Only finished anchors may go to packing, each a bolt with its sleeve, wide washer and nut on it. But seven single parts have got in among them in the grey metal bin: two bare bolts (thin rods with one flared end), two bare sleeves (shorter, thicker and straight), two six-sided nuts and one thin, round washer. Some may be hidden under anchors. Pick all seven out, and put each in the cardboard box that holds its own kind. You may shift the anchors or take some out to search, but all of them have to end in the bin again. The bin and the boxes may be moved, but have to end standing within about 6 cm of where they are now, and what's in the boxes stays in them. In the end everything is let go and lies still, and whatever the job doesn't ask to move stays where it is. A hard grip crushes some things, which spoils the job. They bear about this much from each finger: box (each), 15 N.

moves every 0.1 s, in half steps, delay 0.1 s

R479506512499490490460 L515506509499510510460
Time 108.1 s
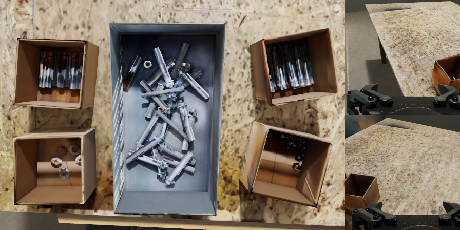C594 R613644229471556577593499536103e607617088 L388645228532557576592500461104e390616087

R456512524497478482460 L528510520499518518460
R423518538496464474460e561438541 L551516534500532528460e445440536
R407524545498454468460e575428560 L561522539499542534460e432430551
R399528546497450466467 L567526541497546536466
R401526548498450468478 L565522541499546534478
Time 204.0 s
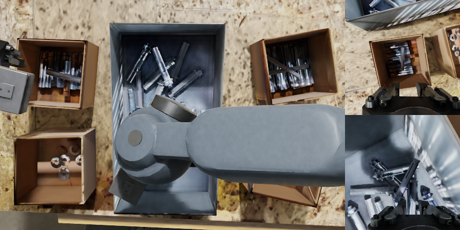C594 R488708229493600498413495549017e573590235 L440670252500600500475500403030e399537195

R500504500500500500487
R500502500500500500490
R500502500500500500490
R502502500500500500490
hold
R498502500498514500490
R494500502498526500490
R494484502498522500490
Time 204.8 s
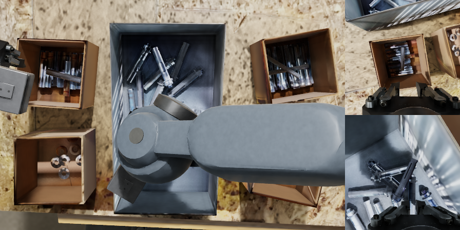C594 R488708229492600498416494554011e574590235 L440670252500600500475500403030e399537195

R498466500498510500490
R498442500
R500426500
R518436503502484494490
R541452505503468490490e499430490
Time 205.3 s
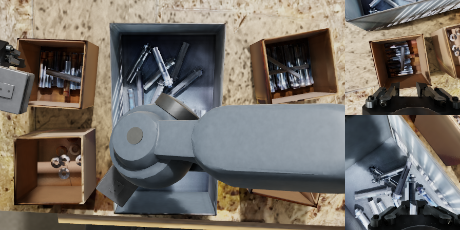C594 R488697229493600497419496559011e576586234 L440670252500600500475500403030e399537195

R563476505505452484490
R579490506504442480490
R564504501501454482490
R544508501499470488490
R520506498500486494490e504506500
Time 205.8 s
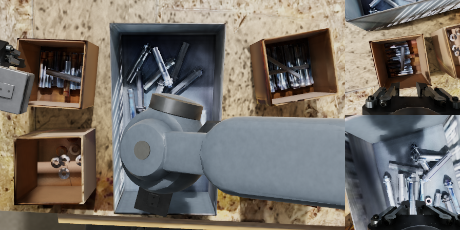C594 R502694230507600499403507523011e575573232 L440670252500600500475500403030e399537195

R508500499e506508500
R500498496
R500496498
hold
hold
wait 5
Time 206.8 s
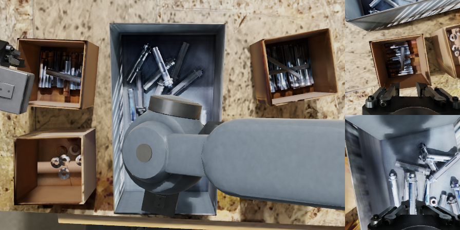C594 R504694230509600500402509520011e575574232 L440670252500600500475500403030e399537195

R506524500500496498490
R510548501500492496490
R510554497498494496490
R504542500
R500522502500498500514e506532504
R500510500500498500509e512526501
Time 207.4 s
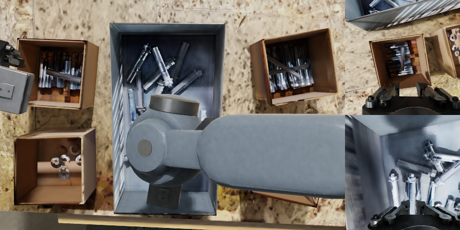C594 R506703230511599500402511516011e573579234 L440670252500600500475500403030e399537195

R498502498500500502506
hold
hold
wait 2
R496476502498490500500
R494450502498480502500
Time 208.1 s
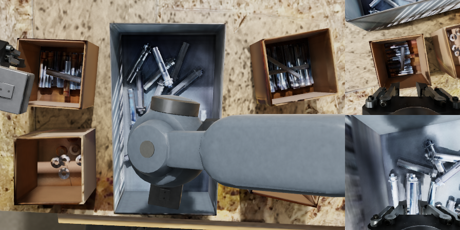C594 R506703230510599500402510514019e575581234 L440670252500600500475500403030e399537195

R485446511498452506500
R483458511497428508500
R479476512497420508510
R479488514499418508510e514506497
R477498512499416508500e514518499
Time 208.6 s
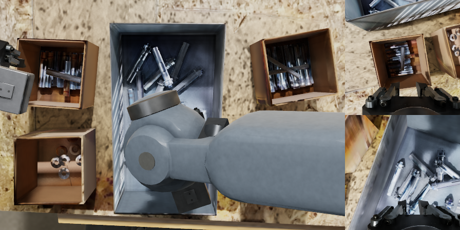C594 R501693232504600501409504460024e576574232 L440670252500600500475500403030e399537195

R475504512499418510496
R479510512501428508495
R481516510500438506500e442422497
R487522511502458502500e432426499
R495522518504476498500
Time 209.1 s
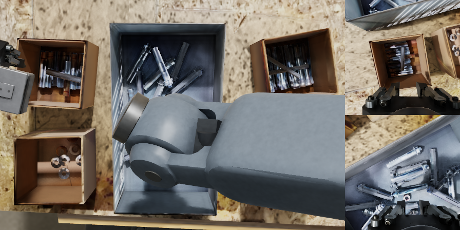C594 R494696234495600501452498412024e574572232 L440670252500600500475500403030e399537195

R499516512502490498500
R500508504e490494501
Re494490498
R502500504
hold
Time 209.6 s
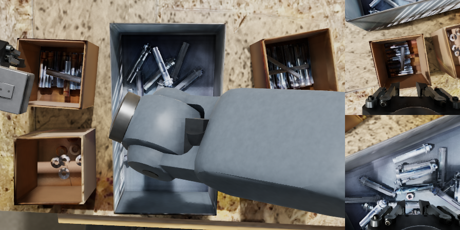C594 R493698236495600501459499409024e568568233 L440670252500600500475500403030e399537195

hold
R502506504
R502514504
R500518500e472482498
R500518498500502500500e466474499
R502514504
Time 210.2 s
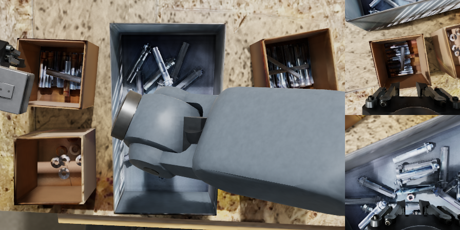C594 R493701236495600502459500409024e566567233 L440670252500600500475500403030e399537195

R502516502
R500518498
R500518498e482498501
R500518500e480496502
R500516502
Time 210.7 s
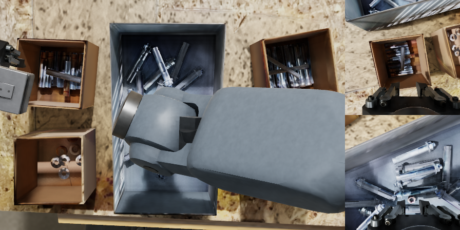C594 R493705236496600502459500409024e562567233 L440670252500600500475500403030e399537195

R500516502
R500518498
R500512498500500500477
R500506498500500500477
R500504500500500500485
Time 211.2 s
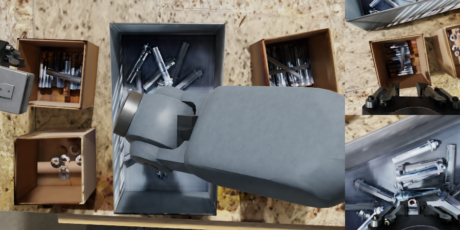C594 R493708237496600502458500409015e560568234 L440670252500600500475500403030e399537195

R500502500500500500487
R500502500500500500487
R500502500500500500487
R498480500
R496456500
R496420500
R498398498
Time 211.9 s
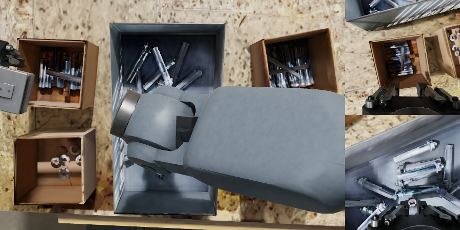C594 R493702237496600502458500409014e561564232 L440670252500600500475500403030e399537195

R498380500
R498374498e511394439
R500400498e497400438
R508430499
R512468495
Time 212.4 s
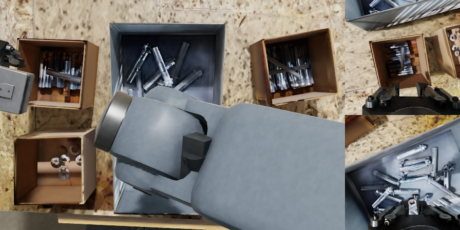C594 R493676237495600502458500409014e564544221 L440670252500600500475500403030e399537195

R504488498e497482486
R504500496e496492494
R502500498
R500498496
hold
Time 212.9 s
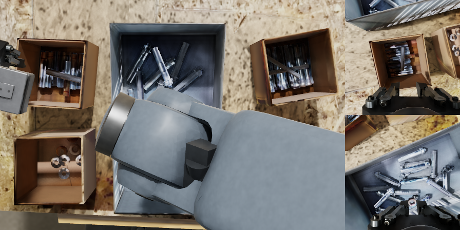C594 R494674237496600503458500409014e564539217 L440670252500600500475500403030e399537195

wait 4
R523488490500496500490
R547476482
R582464470498494498490e549448436
R605462460498492496490e558438417
R617470459500492496490
R617482455500492498490
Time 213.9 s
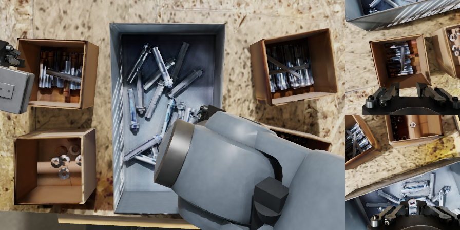C594 R511666230497600501464500407014e575531205 L440670252500600500475500403030e399537195

R618498449498492498490e584484421
R618504447498492496490e574486418
R618516449498492496490
R612524449498494498490
R589560455496496500490e528506474
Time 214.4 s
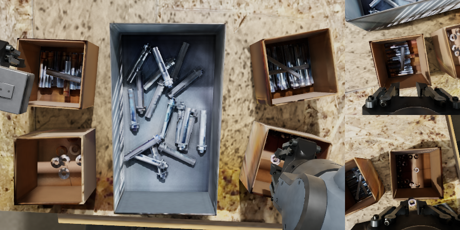C594 R541667219500600501472501404014e595529189 L440670252500600500475500403030e399537195

R565588465498496500490e486504527
R544612478
R517622483
R503612490e459564616
R502596496e453556598
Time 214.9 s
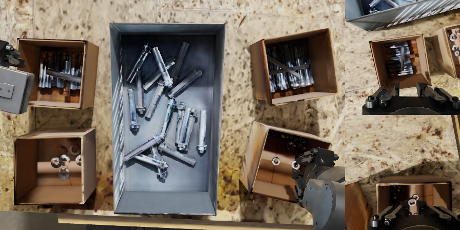C594 R552691214500600501475501403014e597537198 L440670252500600500475500403030e399537195

R506566500
R506546498
R502522502500500500515
R500508504500500500515
R500500506500500500513e488494505
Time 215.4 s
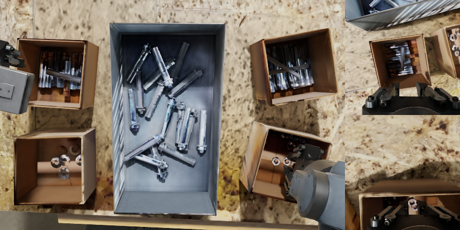C594 R552703213500600500475500403020e592546212 L440670252500600500475500403030e399537195

R500500504500500500505e488494503
R502500504
R502502504
hold
hold
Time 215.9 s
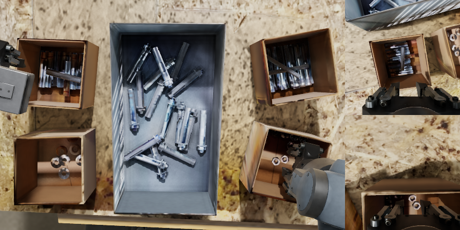C594 R552703214500600500475500403028e590545211 L440670252500600500475500403030e399537195

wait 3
R500476500
R500450500
R500416500
R500394498
R498386506e481402383
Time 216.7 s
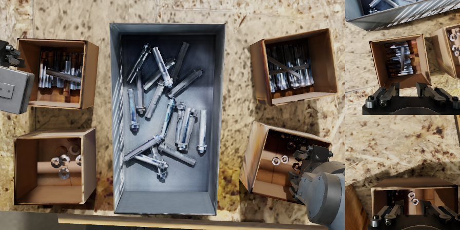C594 R553691214500600499475499403028e590536202 L440670252500600500475500403030e399537195

R499388510e469410380
R502414530504500500511
R504438546504500500511
R506470546502500498508e471482490
R505492542e467490513
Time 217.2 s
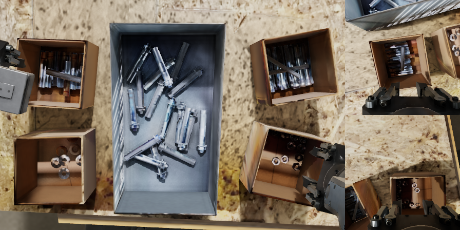C594 R552670219500600499474499403037e587520182 L440670252500600500475500403030e399537195

R504502520
R502502506
hold
hold
hold
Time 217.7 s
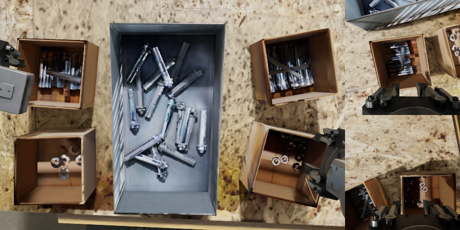C594 R553670223500600500474500403038e583519183 L440670252500600500475500403030e399537195

hold
hold
hold
hold
hold
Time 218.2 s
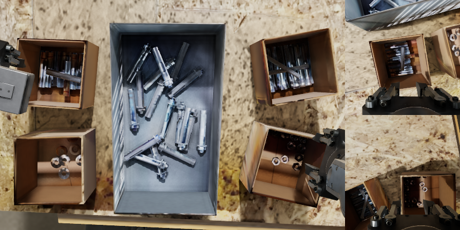C594 R553670223500600500474500403038e583519183 L440670252500600500475500403030e399537195

hold
hold
hold
hold
hold
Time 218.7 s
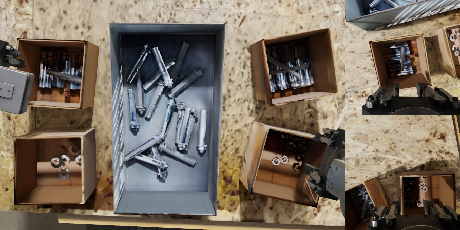C594 R553670223500600500474500403038e583519183 L440670252500600500475500403030e399537195

done
